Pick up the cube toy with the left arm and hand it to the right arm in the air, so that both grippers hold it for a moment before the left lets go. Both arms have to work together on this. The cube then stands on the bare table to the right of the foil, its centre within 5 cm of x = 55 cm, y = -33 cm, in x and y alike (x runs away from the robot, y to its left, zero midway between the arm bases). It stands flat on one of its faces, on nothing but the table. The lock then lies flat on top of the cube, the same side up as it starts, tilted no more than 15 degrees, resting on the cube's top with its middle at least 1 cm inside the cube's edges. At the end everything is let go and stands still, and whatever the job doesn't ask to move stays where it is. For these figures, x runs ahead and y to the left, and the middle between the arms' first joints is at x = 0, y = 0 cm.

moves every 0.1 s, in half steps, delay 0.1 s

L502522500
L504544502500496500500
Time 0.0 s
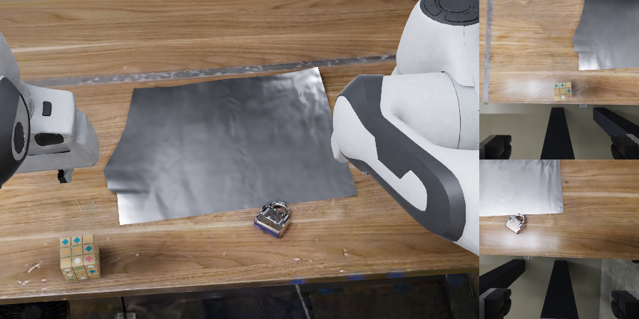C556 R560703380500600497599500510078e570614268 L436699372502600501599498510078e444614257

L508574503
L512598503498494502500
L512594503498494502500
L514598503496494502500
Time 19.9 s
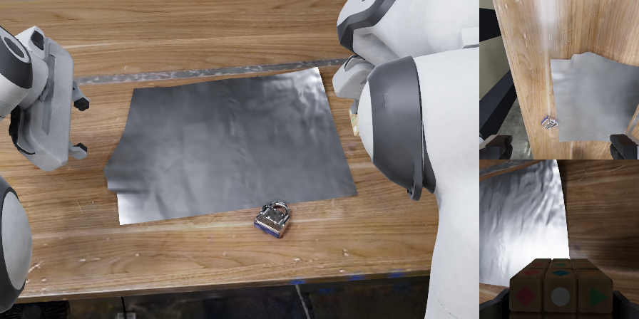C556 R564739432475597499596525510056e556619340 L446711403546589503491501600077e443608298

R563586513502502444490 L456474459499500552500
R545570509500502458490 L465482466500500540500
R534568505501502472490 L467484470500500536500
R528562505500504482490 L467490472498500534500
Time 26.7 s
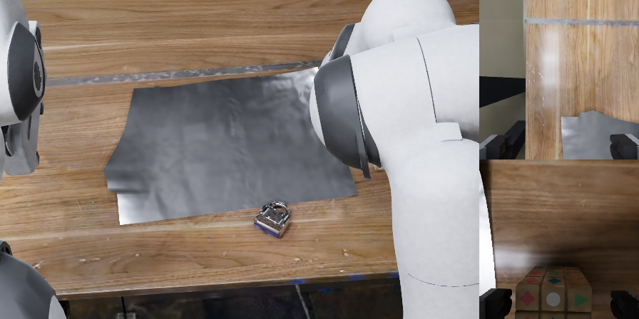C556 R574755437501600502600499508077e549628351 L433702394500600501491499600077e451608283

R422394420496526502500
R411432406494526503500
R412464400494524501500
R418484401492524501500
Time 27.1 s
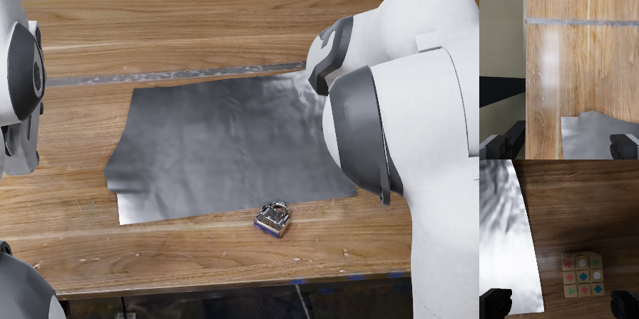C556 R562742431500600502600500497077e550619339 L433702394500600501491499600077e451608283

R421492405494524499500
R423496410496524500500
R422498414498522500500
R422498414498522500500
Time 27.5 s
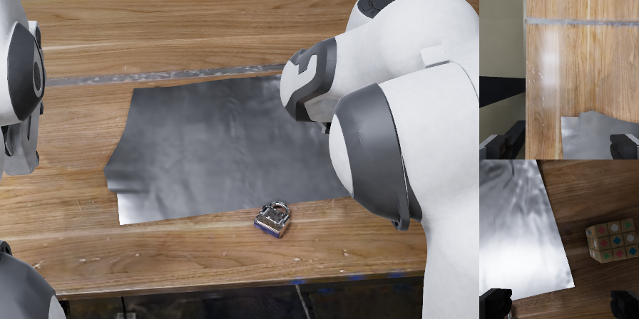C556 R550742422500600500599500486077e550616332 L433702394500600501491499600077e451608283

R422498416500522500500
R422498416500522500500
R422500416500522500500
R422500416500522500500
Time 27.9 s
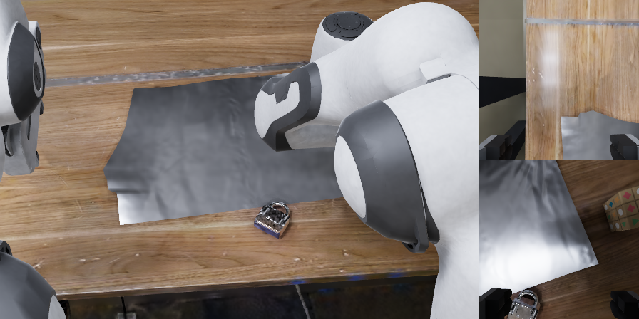C556 R538743414500600500597500476077e550614328 L433702394500600501491499600077e451608283

R422510416498522500500
R422520418498522500500
R426526420500522500500
R441542430500522500500
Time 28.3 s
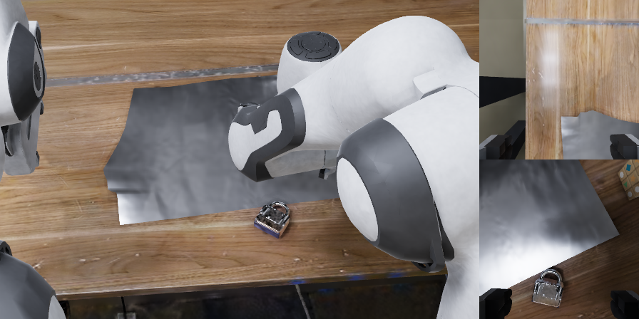C556 R525745405500600500594500466077e549613325 L433702394500600501491499600077e451608283

R458552441500522500500
R472558455498520498500
R483558466498518496500
R491544475498514496500
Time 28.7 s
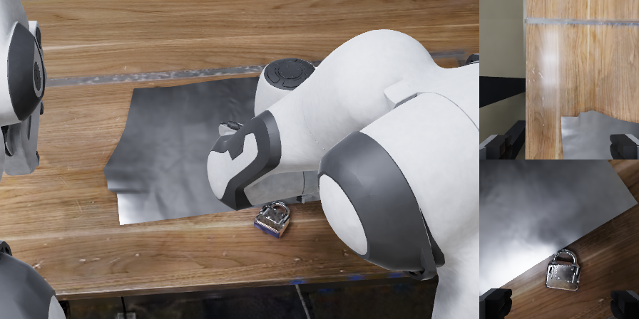C556 R519751399499600500591501458077e545615326 L433702394500600501491499600077e451608283

R494540479498510496500
R498534484500508498500
R499532488500506498500
R501530490
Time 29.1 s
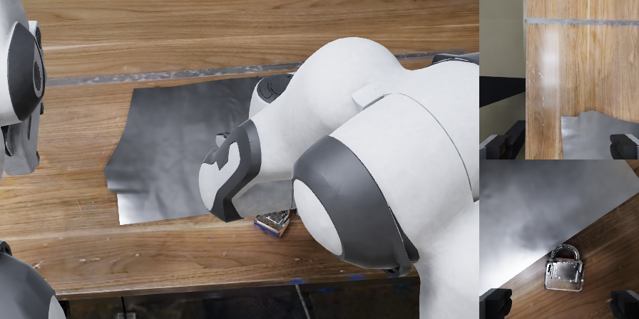C556 R518755398499600500589501454077e540617328 L433702394500600501491499600077e451608283

R503528492
R503526492
R503526494
R503522494
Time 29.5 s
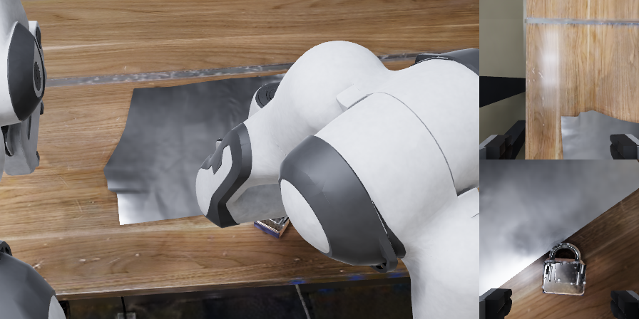C556 R518759397500600500589500453077e538618329 L433702394500600501491499600077e451608283

R503516494
R501510494
R501506494
R501504494
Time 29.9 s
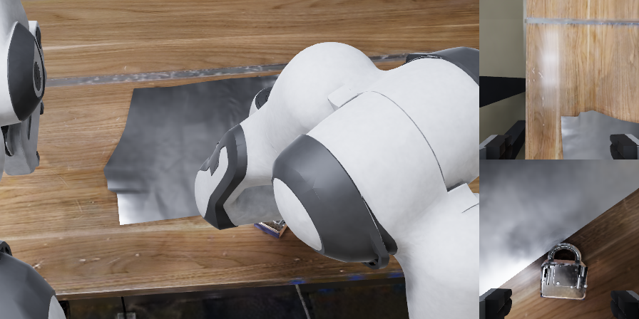C556 R518760397500600500589500454077e537619330 L433702394500600501491499600077e451608283

R501504494
R502504496
R502502496
R502502498
hold
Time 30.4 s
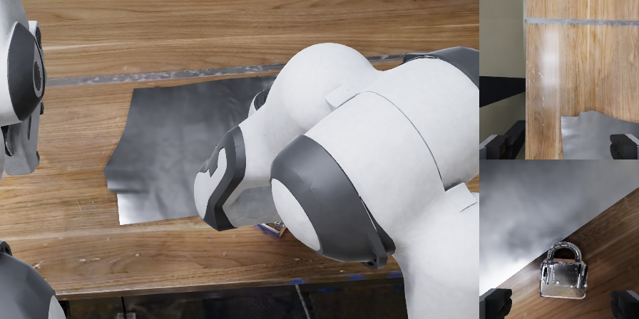C556 R518761397500600500589500454077e536620331 L433702394500600501491499600077e451608283

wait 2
R502518498500504500500
R504532500500506500500
R506542501500506500500
R506542505500506498500
R503538506
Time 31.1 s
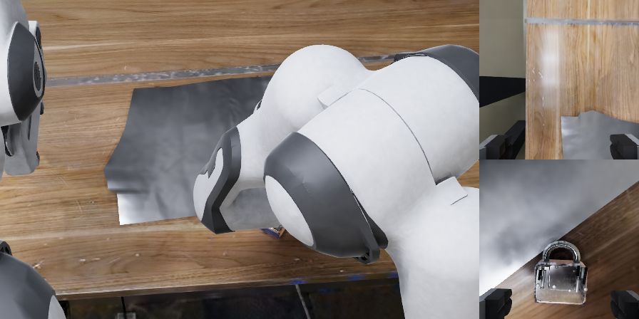C556 R519765396500600500587500451077e535622333 L433702394500600501491499600077e451608283

R499530510
R497526512
R497522514
R497520514
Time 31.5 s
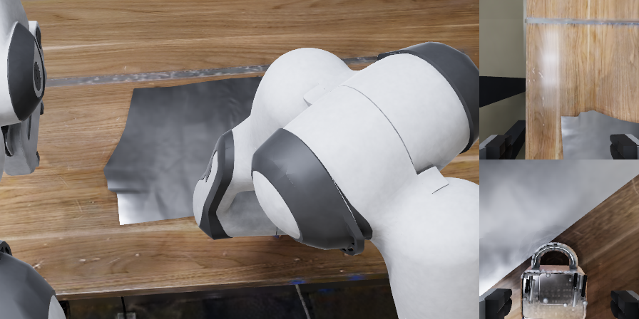C556 R520769396501600500587499450077e533624336 L433702394500600501491500600077e451608283

R497520512
R497516512
R495510510
R495506512
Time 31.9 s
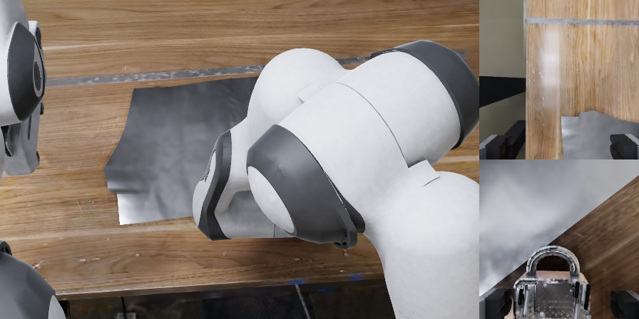C556 R520772396501600500587499450077e532626338 L433702393500600500491500600077e451608283

R493502509
R493500509
R495500510
R495500508
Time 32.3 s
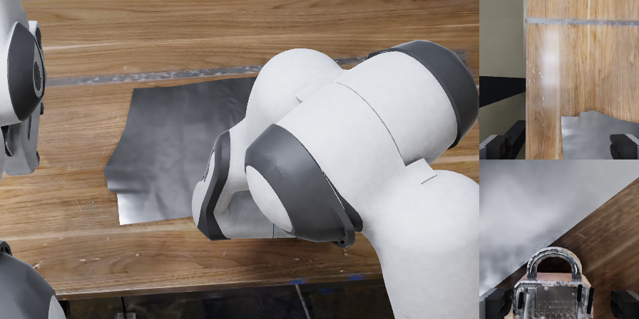C556 R520772397501600500587500450077e531626339 L433702393500600500491500600077e451608283

R497500506
hold
hold
hold
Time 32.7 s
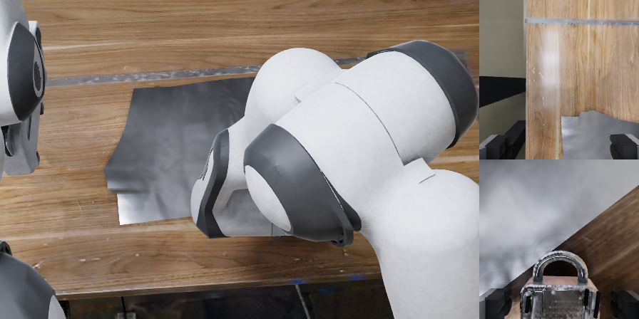C556 R519772398501600501587500450077e531627339 L433702393500600500491500600077e451608283

hold
R500500498498500502460
R500500498498500502460
R500500500498500500460
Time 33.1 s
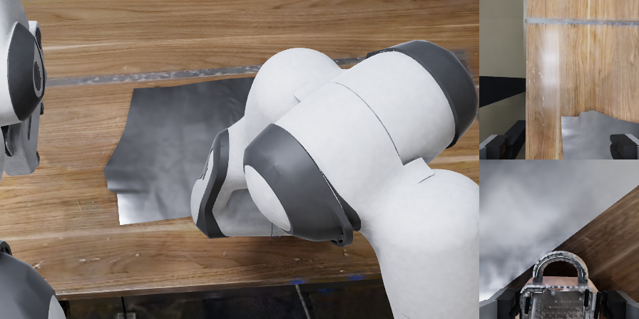C556 R519772398500600500587500450052e531627339 L433702393500600500491500600077e451608283

R500500500498500500460
R500500498498500500460
R500500498498500500460
R500476498498496500490
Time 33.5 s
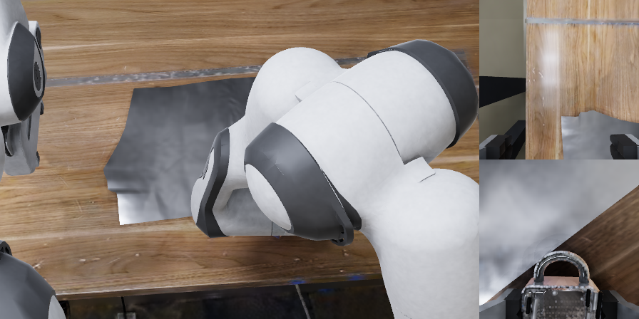C556 R519772398500600500587500450052e531626339 L433702393500600500491500600077e451608283

R500452498498494500490
R508418503500484500490
R514386503500476500490
R539370508500472502490
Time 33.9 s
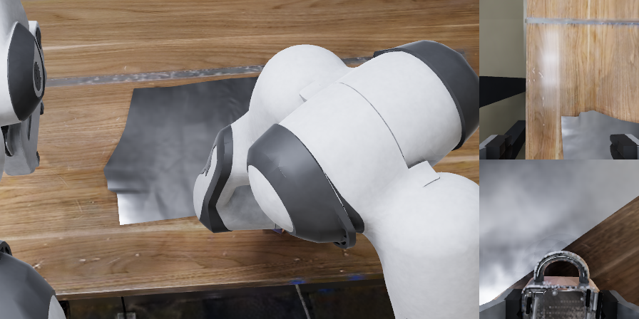C556 R520767400502600500590498457052e535623336 L433702393500600500491500600077e451608283

R565366509500470504490
R584394507500472504490
R592422505500474504490
R590448505498474504490
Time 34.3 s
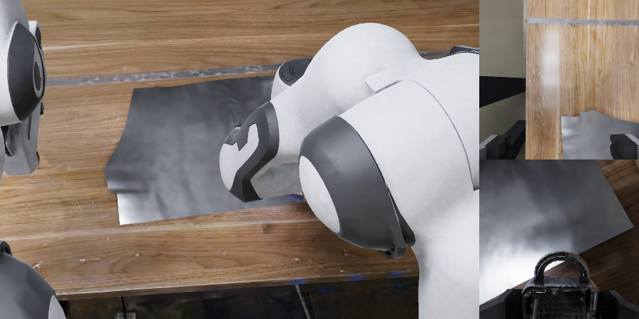C556 R531751406501600501595499469052e545616330 L433702394500600500491500600077e451608283

R590470507498474502490
R589484513498474502490
R589490517498474500490
R588494521498476500490
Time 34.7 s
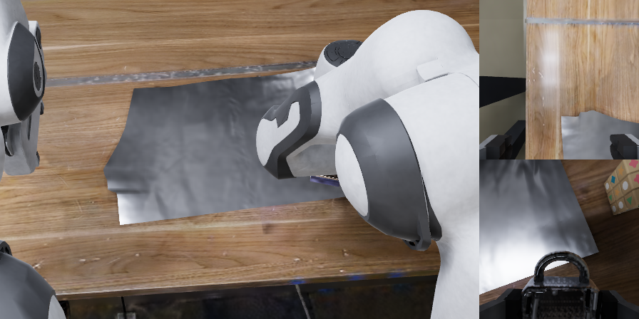C556 R545749410500600500598500481052e552615330 L433702394500600500491500600077e451608283

R588496527500476500490
R587498531500476500490
R583502533498476500490
R573504532498478500490
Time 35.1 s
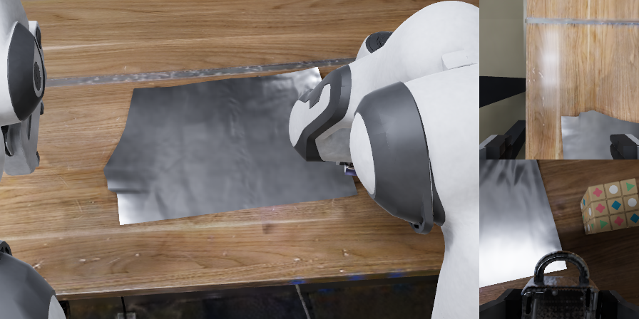C556 R559749414500600501600500493052e555615333 L433702394500600500491500600077e451608283

R561506528498480500490
R546506525498484500490
R524506517498488502490
R517504514498490502490
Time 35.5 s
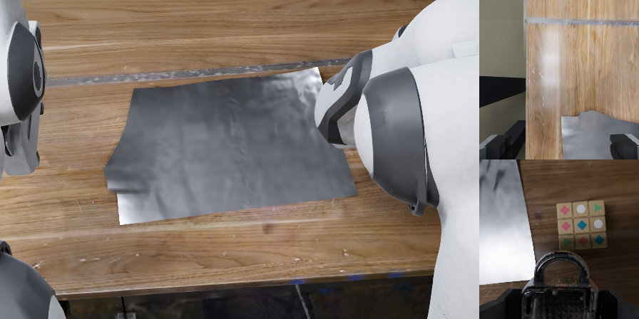C556 R569749418501600500600499502052e556617336 L433702394500600500491500600077e451608283

R515502512498492502490
R515502512498494502490
R515500510500494502490
R515500510
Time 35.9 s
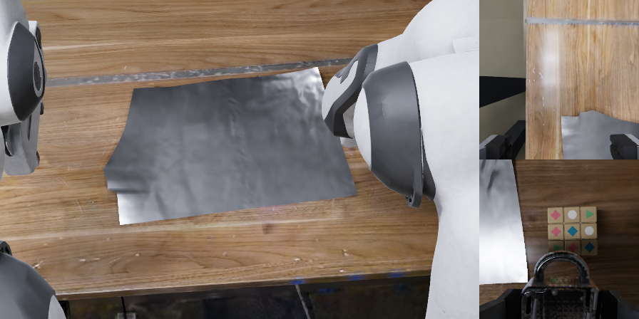C556 R572750419500600500600500506052e556617338 L433702394500600500491500600077e451608283

R513500509500496500490
R513500509500496500490
R511500509
R505500507
